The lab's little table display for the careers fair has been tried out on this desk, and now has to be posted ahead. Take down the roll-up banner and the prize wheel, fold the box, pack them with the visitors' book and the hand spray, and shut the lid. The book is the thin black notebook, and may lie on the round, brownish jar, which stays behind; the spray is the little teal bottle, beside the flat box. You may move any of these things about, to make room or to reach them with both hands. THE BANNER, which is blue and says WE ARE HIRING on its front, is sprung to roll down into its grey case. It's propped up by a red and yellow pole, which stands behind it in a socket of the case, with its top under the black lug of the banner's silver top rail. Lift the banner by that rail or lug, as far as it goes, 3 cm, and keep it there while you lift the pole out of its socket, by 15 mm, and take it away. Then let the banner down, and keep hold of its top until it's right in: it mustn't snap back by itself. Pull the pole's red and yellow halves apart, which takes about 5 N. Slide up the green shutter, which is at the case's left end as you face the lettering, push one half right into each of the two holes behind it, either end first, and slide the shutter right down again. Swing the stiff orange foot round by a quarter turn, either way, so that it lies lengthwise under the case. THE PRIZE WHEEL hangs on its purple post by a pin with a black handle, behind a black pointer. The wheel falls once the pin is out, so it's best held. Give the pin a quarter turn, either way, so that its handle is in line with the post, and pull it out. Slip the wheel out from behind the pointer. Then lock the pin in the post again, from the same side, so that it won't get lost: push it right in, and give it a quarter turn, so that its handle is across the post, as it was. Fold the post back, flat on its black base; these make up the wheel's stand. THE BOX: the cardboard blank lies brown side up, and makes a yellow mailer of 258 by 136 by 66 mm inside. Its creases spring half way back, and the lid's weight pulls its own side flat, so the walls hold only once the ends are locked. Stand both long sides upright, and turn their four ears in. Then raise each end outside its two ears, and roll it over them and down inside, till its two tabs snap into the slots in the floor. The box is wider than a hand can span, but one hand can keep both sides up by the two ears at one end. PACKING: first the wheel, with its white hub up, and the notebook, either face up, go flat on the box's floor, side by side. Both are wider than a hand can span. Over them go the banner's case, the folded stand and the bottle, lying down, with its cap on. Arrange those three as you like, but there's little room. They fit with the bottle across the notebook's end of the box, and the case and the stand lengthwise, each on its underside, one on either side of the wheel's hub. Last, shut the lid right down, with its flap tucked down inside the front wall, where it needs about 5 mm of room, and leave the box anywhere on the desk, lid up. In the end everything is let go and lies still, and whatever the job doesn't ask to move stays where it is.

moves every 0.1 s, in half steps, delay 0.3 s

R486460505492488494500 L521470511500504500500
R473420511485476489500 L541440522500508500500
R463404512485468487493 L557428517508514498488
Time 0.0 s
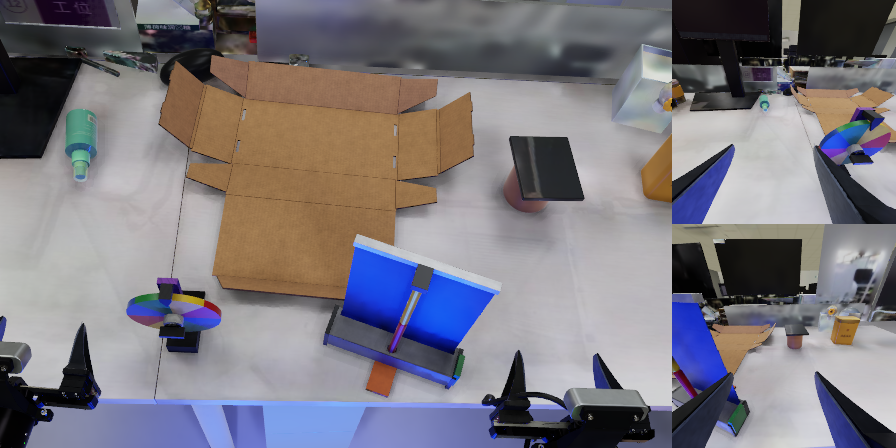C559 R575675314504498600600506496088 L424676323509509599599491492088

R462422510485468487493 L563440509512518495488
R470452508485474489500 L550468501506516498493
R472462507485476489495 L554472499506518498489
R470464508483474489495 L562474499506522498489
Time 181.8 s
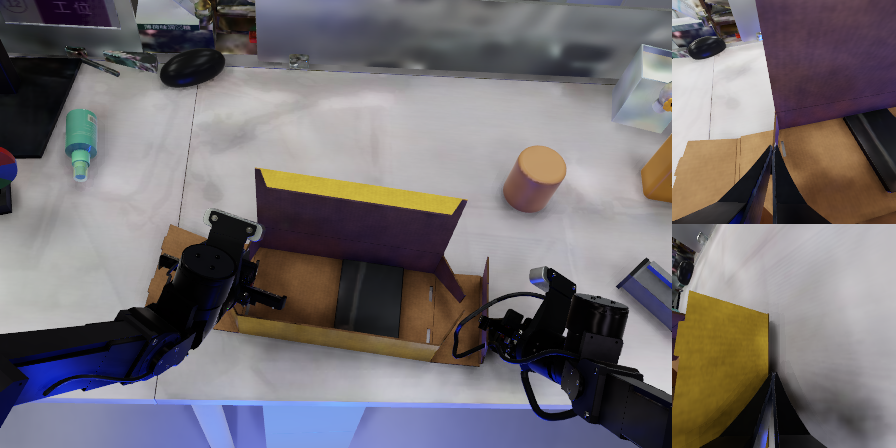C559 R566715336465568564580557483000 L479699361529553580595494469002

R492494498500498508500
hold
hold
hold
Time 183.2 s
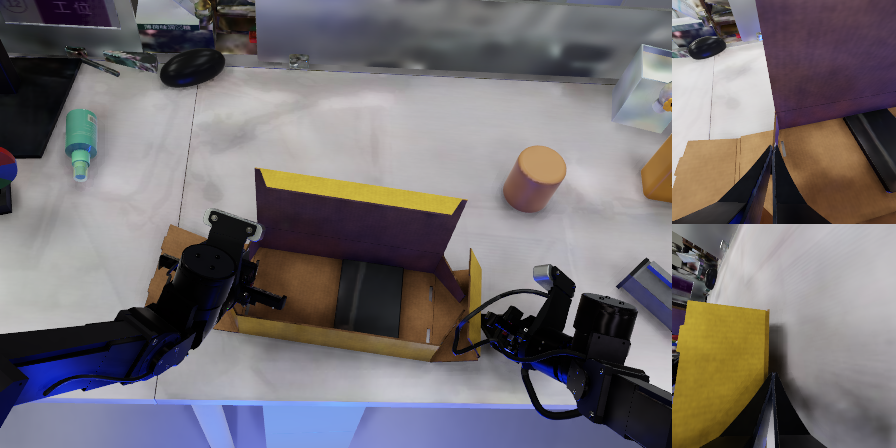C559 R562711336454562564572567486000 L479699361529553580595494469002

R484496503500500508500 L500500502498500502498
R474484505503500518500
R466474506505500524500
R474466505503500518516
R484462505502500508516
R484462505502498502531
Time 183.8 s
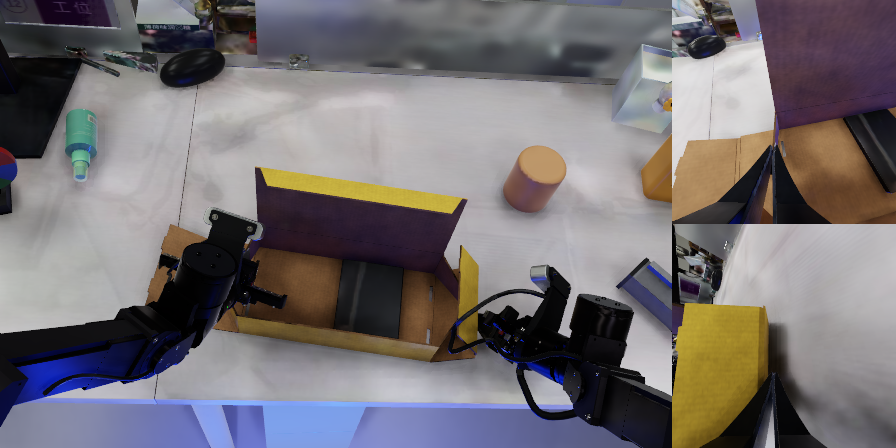C559 R559710336450559564567572486000 L479699361529553580595494469002

R480468507504498500520
R486480507502500500536
R494486506504500500526
R498488506504500500515
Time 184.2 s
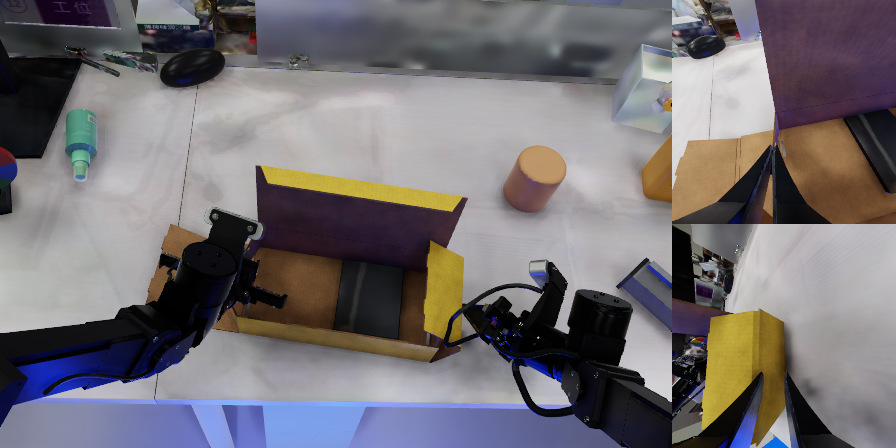C559 R556706336447556564563576485023 L479699361529553579595494469002

R498492506
R500494506
R502494506
R502496506
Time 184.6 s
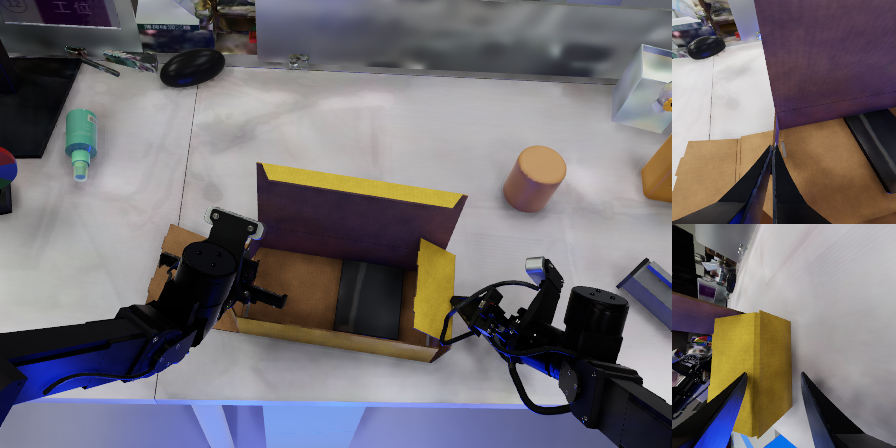C559 R554704336447556564563577486058 L479699361529553579595495469002

R490494507
R478492507
R468494506
R466496506
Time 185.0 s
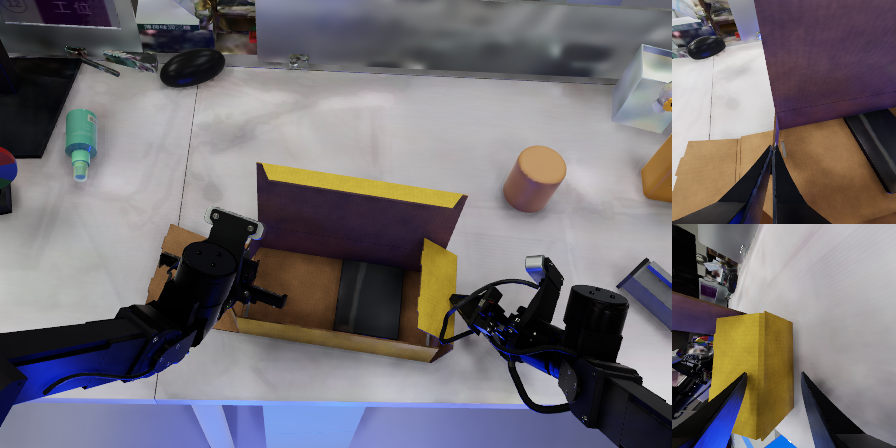C559 R554703337447555564563577486058 L479699361529553579595495469002

R468500506498502494500
R472504505497502488500
R480506505495502476500
R490510507494502466500
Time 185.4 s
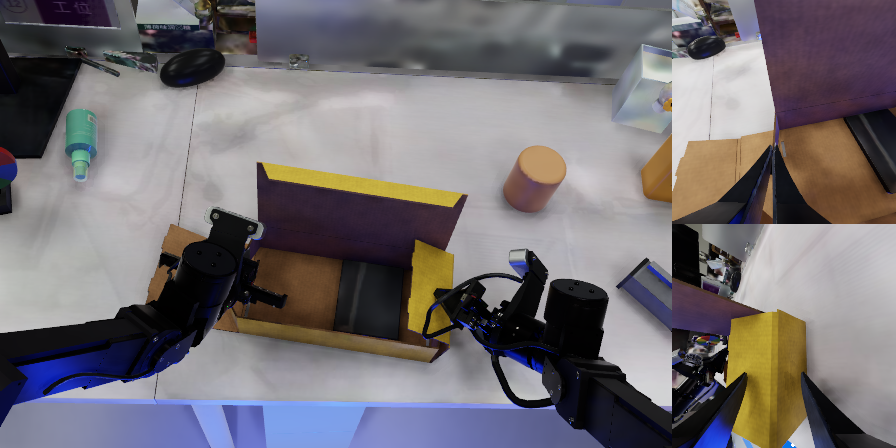C559 R549701338447555564563576488058 L479699361529553579595495469002

R494514506494502460500
R496516506494500456500
R498520506494500454500
R500522506492500454500
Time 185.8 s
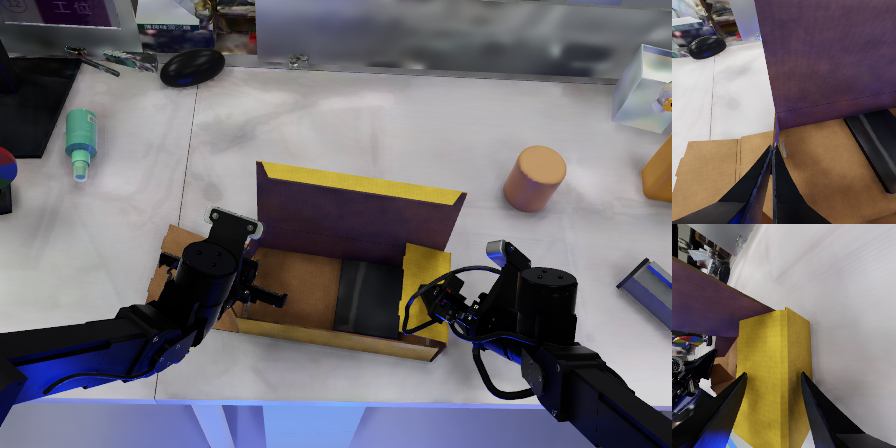C559 R544702340457564564574565485058 L479698361529553580595495469002

R504524504492500454493
R508526502492502454492
R512526497492502454489
R512526495492502454492
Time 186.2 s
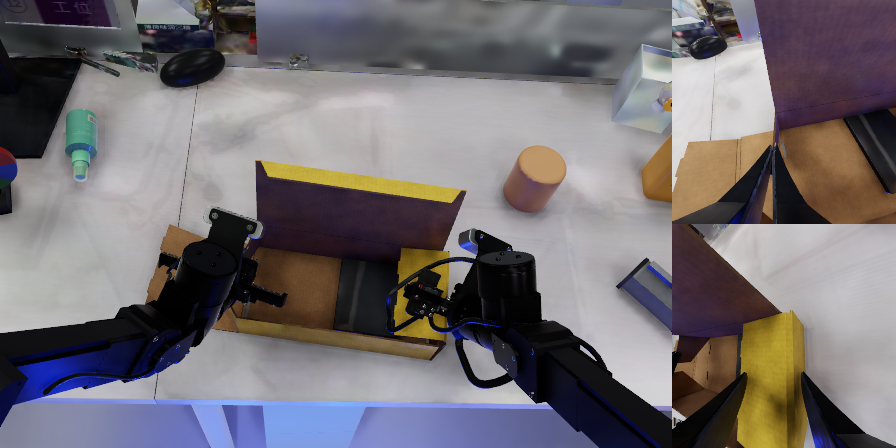C559 R544704341475575562589543484057 L479698361528553580595495470002

R516526495492500456484
R518526493492500460487
R516520493492500468492
R514518491495500480487
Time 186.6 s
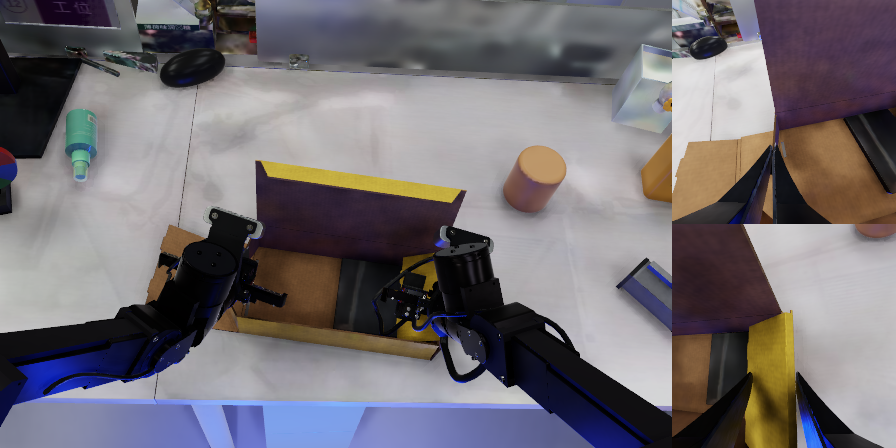C559 R545706342494580559596520482046 L479698361528553580595495470002

R518518491495500490489
R520518491496500496493
R514516493496500498490
R510512493496500496491
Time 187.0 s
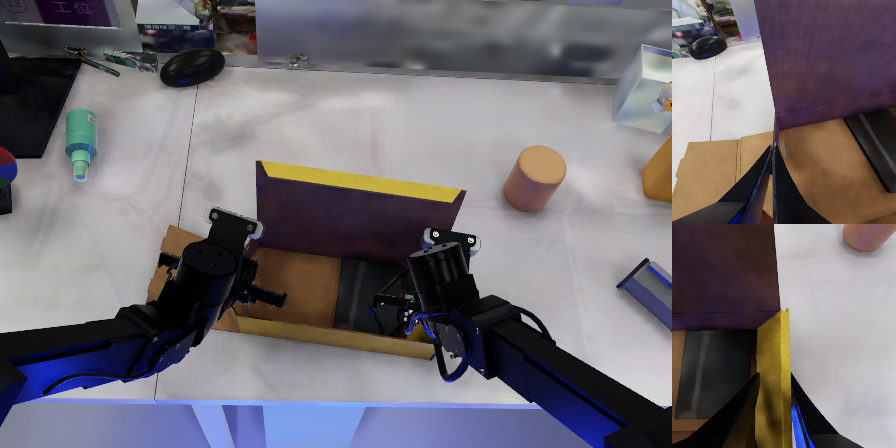C559 R547708342509581558598502482030 L479698361528553580595495469002

R508510494496500496494
R506508494
R506508494
R506508494
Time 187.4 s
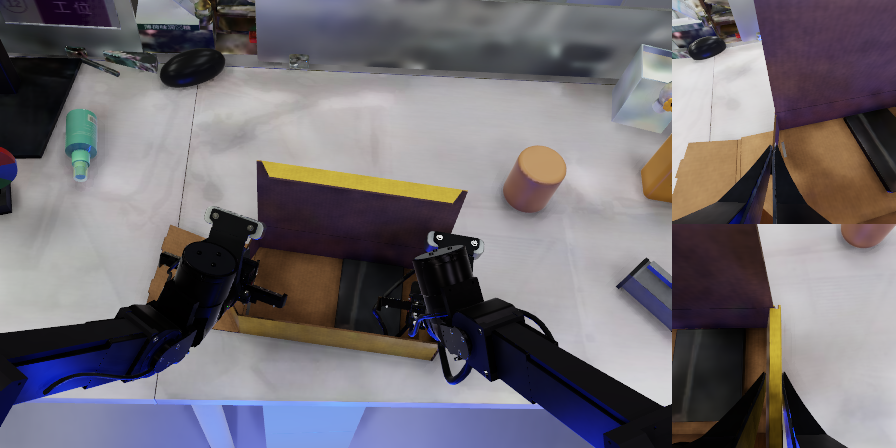C559 R549710341509582557598501482017 L479698361529553580595495469002

R506508496498500498485
R504506496498500498485
R500504496498500500491
R498504496498500500493
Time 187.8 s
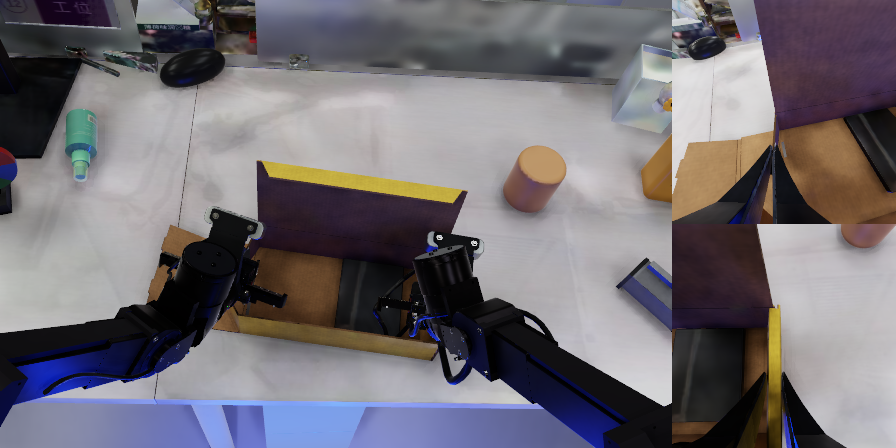C559 R549710341510582557598501482013 L479698361529553580595495469002

R498504496498500500493
R500504496498500500493
R500504498
R500502498
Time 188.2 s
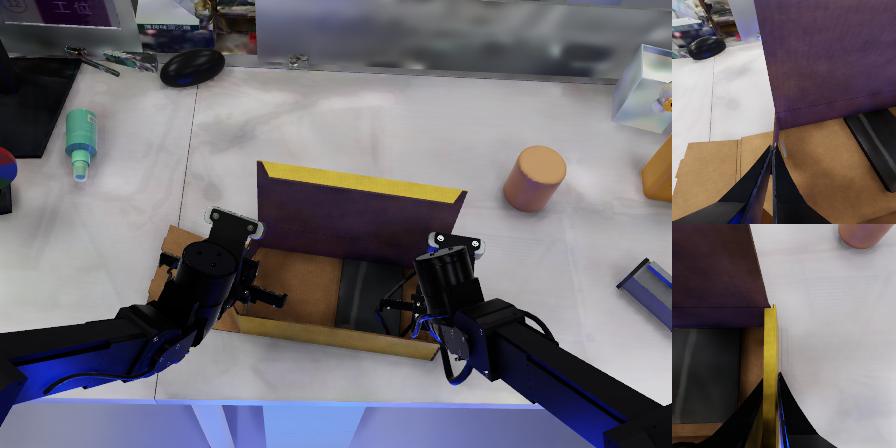C559 R550710341511582557598499482008 L479698361529553580595495469002

hold
R500504498
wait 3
L490502501500500500522
L482502503500500500522
L476474499502498498532
L468452498504494500519
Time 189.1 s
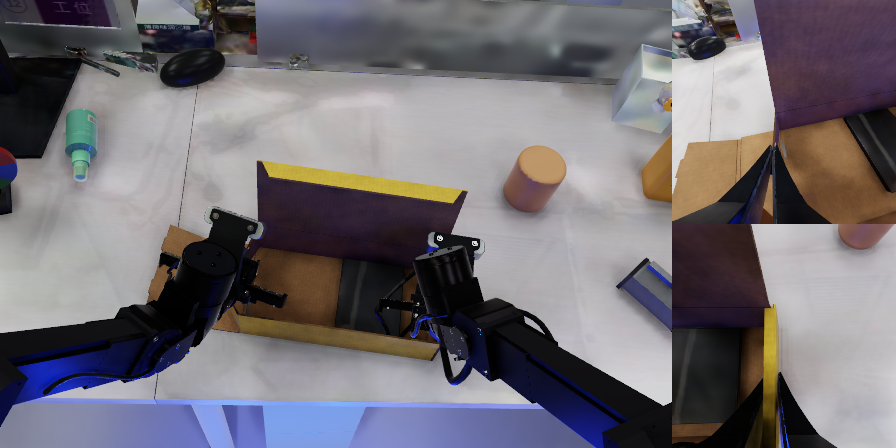C559 R550710341511582557598499482008 L479699361529554579595495468005

L454434504502492494506
L445416521501490484500
L439440525495488476491
L443468521488490471493
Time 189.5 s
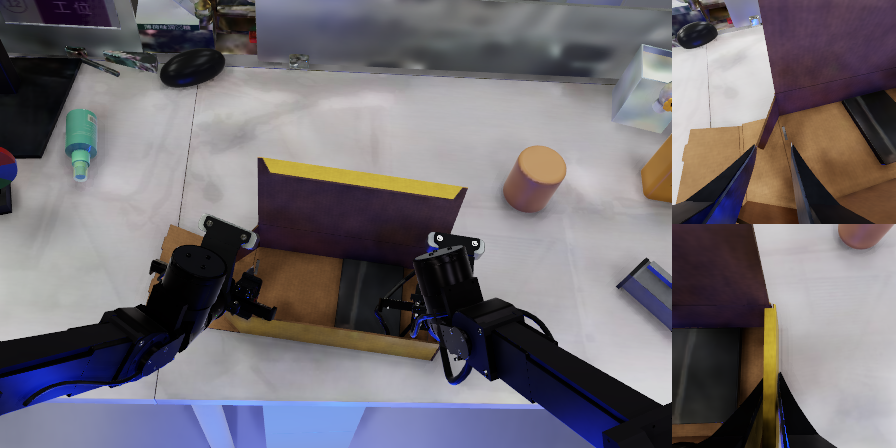C559 R550710341511582557598499482008 L476699356531560574593495465038

L443488519486490469489
L443490519486490469492
L445488521488490471489
L445488521488492471492
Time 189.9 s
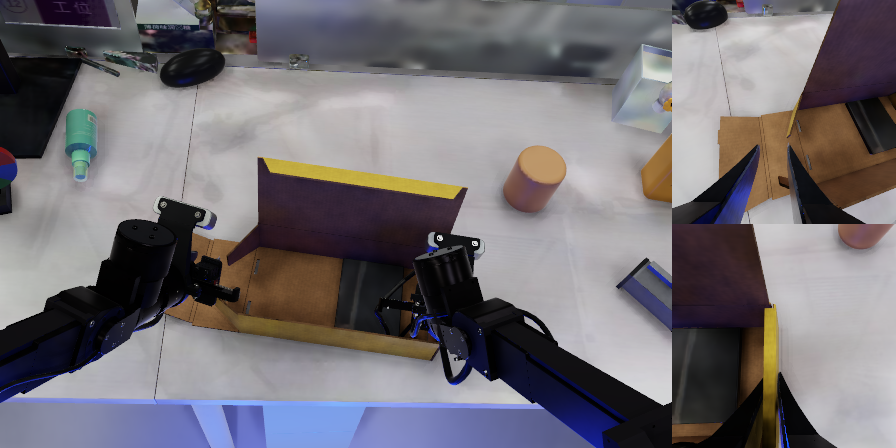C559 R550710341511582557598499482008 L465697356536565567593479471029

L443490523487492473489
L441492525487492473493
L445492525489492475492
L451494523491492478495
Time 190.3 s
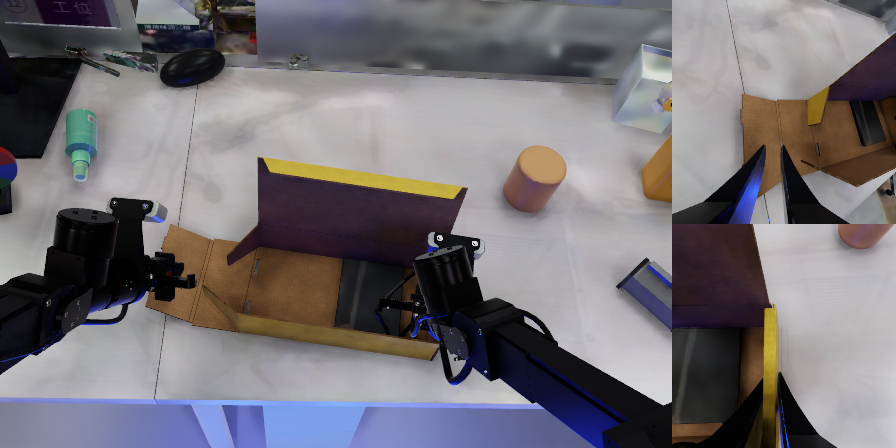C559 R550710341511582557598499482008 L454701355545570556589458481015

L461490524497494484500
L479494525506496492496
L493498526510498497500
L497500528512498499500
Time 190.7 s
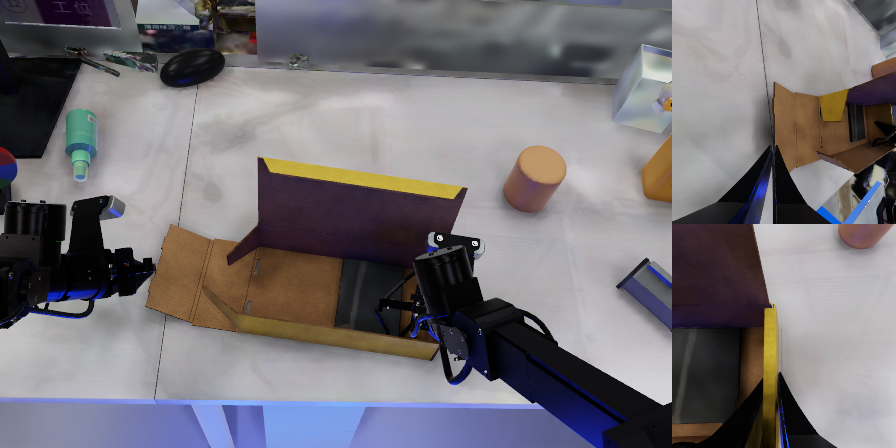C559 R549710341511582557598499482008 L446705354553570547582443493002

L497496528514496501500
L496494530514496501500
L496492532514496501500
L494494530514496501500
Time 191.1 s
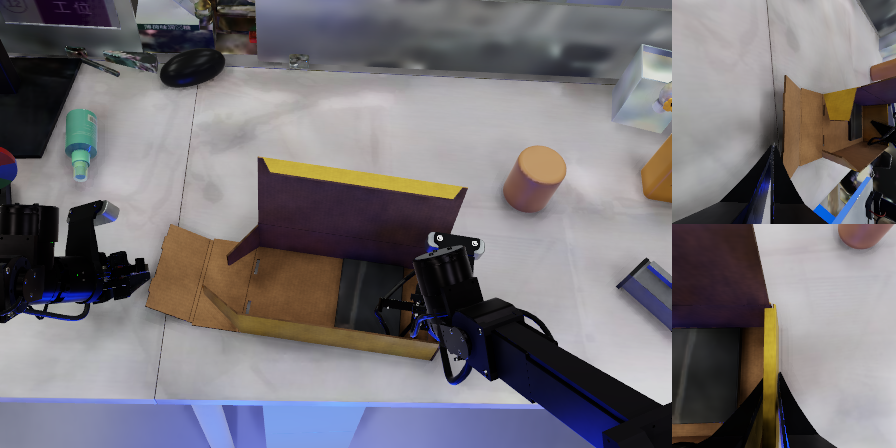C559 R549710341511582557598499482008 L445709353557570543578438498000

L496492530514496501500
L494488530516496501500
L494482532516496501500
L492480532516496503500
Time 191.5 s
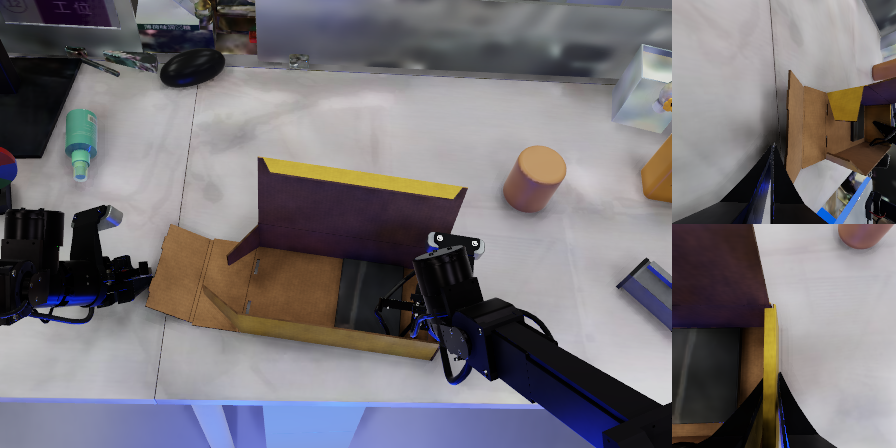C559 R549710341511582557598499482008 L446712353558570543578437499000

L490480531516496503500
L490478533516496503500
L490478533516496503500
L491482526514496503500
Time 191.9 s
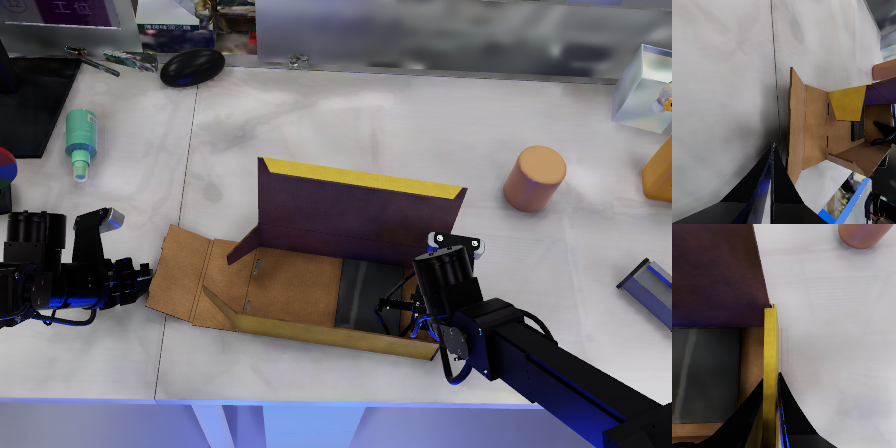C559 R549710341511582557598499482008 L446713353558570542577436499000

L493490516508498504500
L496494508
L498496504
hold
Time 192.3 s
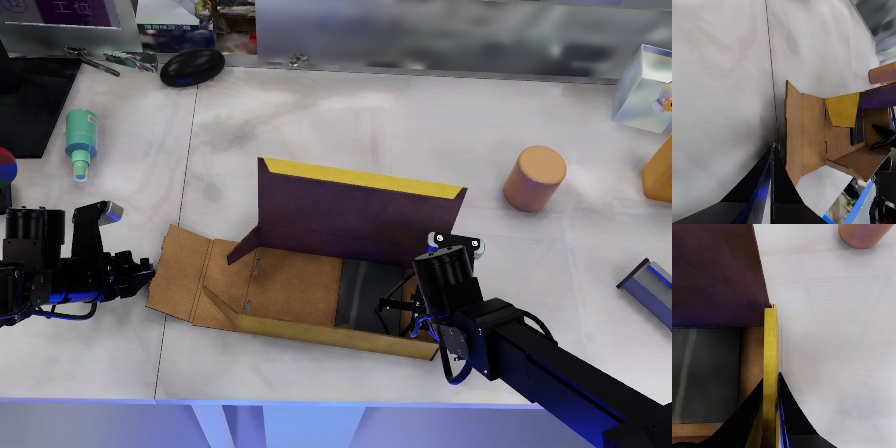C559 R549710341511582557598499482008 L446711356557567547578437496000

hold
hold
hold
L507470474
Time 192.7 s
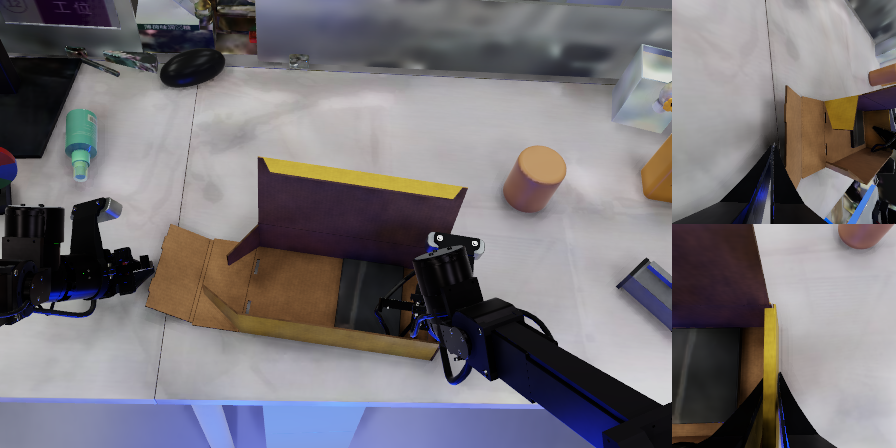C559 R549710341511582557598499482008 L446710357557567548578438496000

L513440447502500500500
L531454434
L545488432
L547508435494498498500
L556504457
L567502473
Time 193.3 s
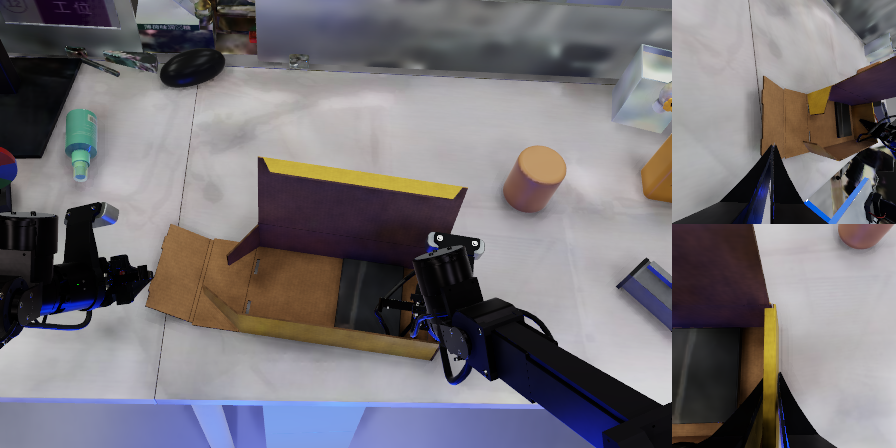C559 R549710341511582557598499482008 L449701348556566549578438493000

L551502487
L544502506
L549504519
L552502531
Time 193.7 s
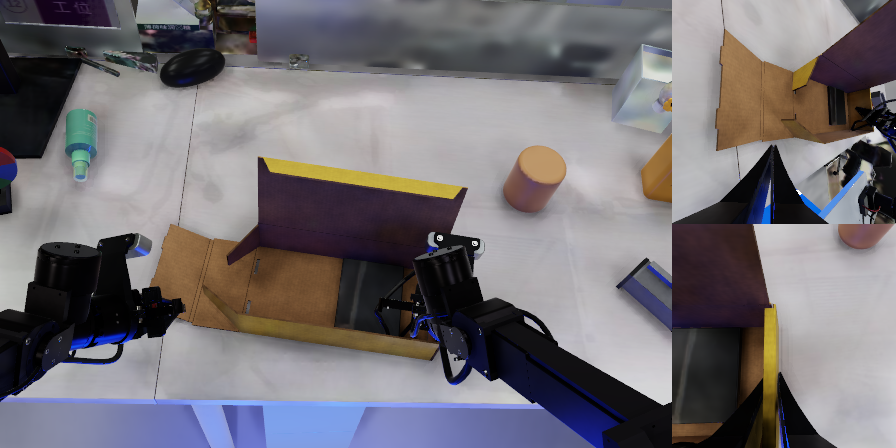C559 R549710341511582557598499482008 L460702339557567547578438494000

L542500540
L540498538
L546500530500498498500
L549498517
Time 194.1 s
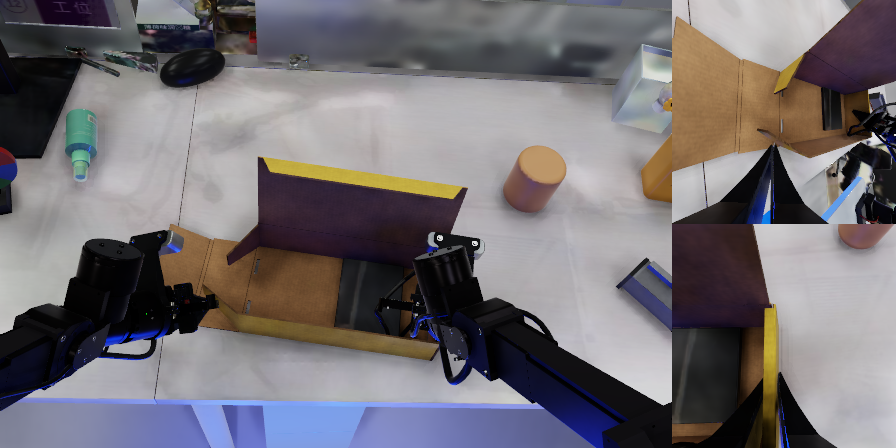C559 R549710341511582557598499482008 L468703342556567548579438494000

L549498509
L530498504
L514500503
L476496509
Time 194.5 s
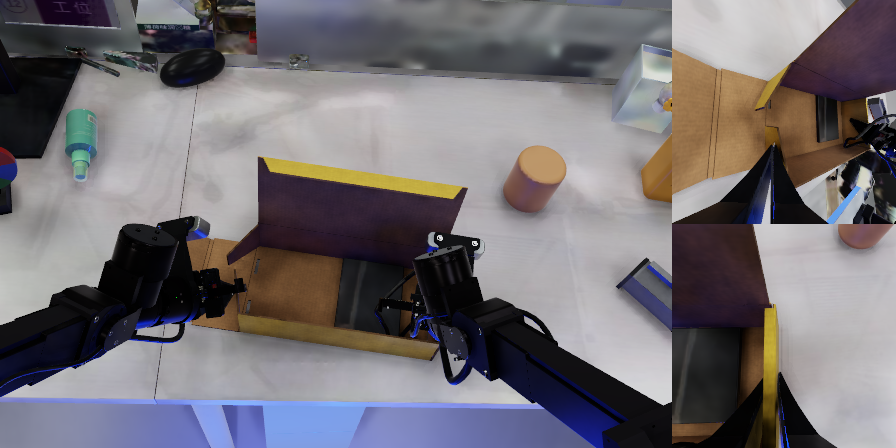C559 R549710341511582557598499482008 L477703347556568548579439495000

L447494513
L433494512
L430498508
L430500508
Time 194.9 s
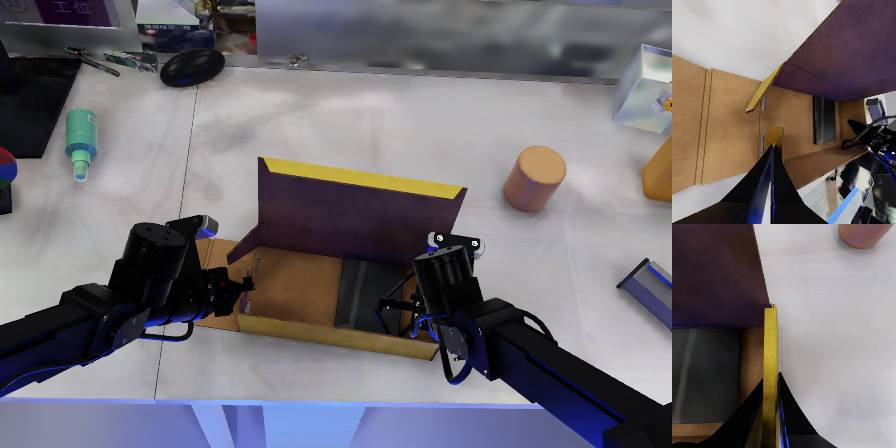C559 R549710341511582557598499482008 L476702348556567549578438495000

L434500507
L437500513
L437498519
L437502521
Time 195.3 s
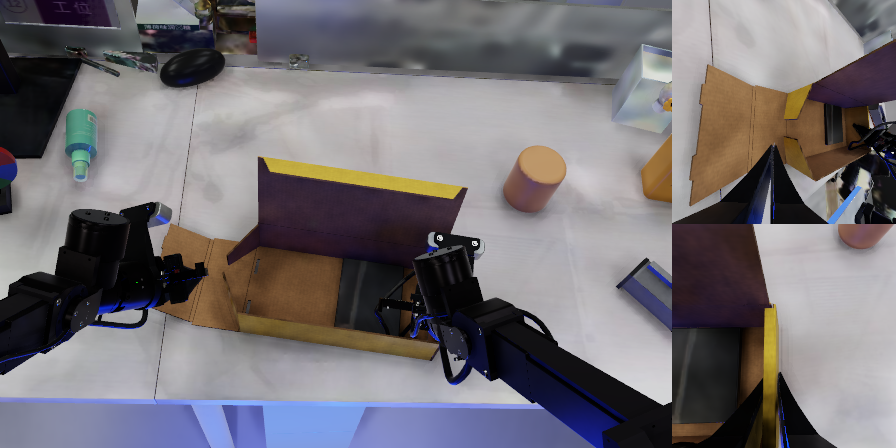C559 R549710341511582557598499482008 L462701351555567549578438497000

L447514515
L459518512500504500500
L468518510
L476512509
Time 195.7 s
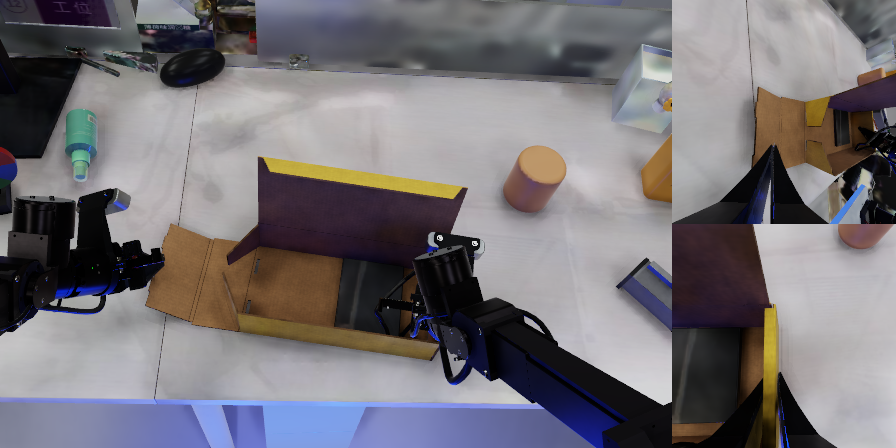C559 R549710341511582557598499482008 L449701355556567550578438496000

L492516504
L502520502500504500500
L506522500
L504520500
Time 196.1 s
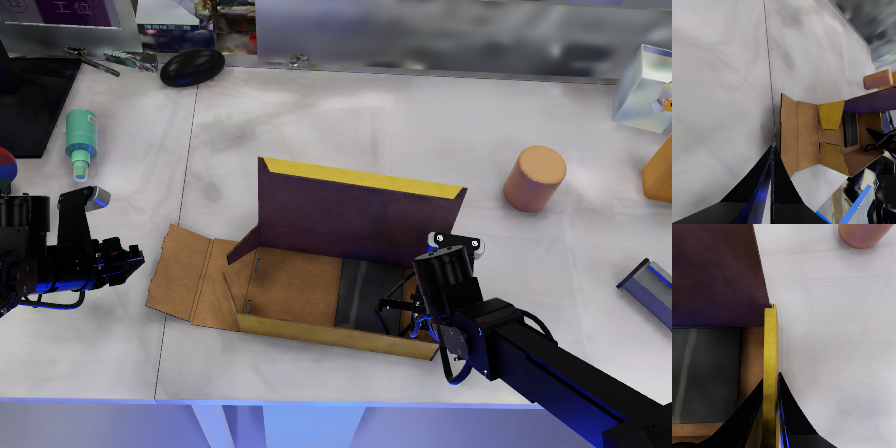C559 R549710341511582557598499482008 L443704358555567549579438496000

L504518500
L504518502
L504520502
L504516500
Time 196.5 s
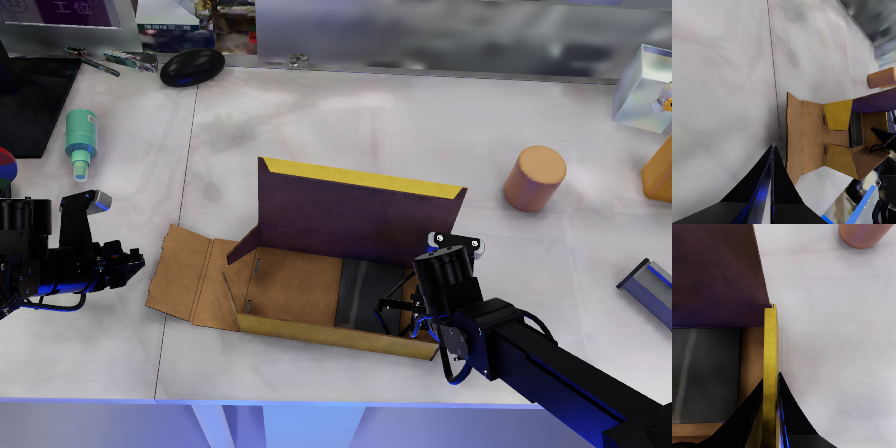C559 R549710341511582557598499482008 L443707358555567549579439495000

L504510498
L504504498
L504504498
L502504498
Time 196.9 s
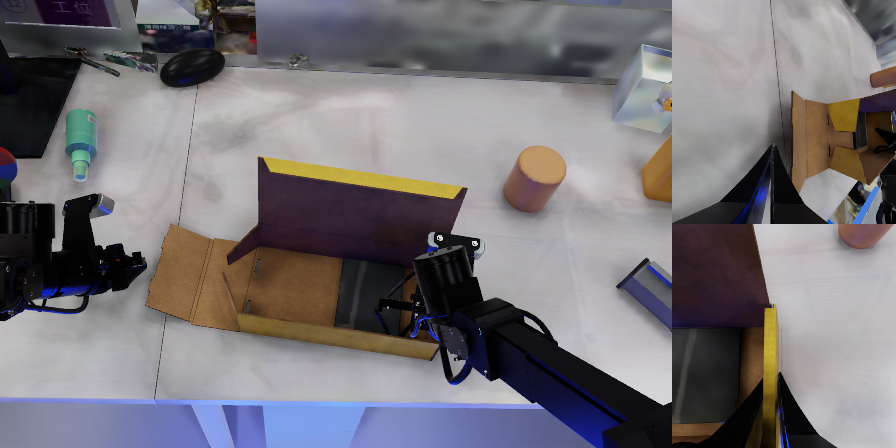C559 R549710341511582557598499482008 L443709358555567549579439495000

L502504500
hold
hold
hold
